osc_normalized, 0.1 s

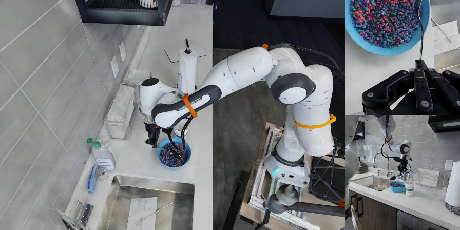R 570 278 314, -9 18 -98, -18 96 19, 2. Camera 245 708 1157, 31 -58 -76, -88 -47 0

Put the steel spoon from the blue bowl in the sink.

[-0.025, 0.049, -0.003, -0.003, 0.010, 0.011, 1.00]
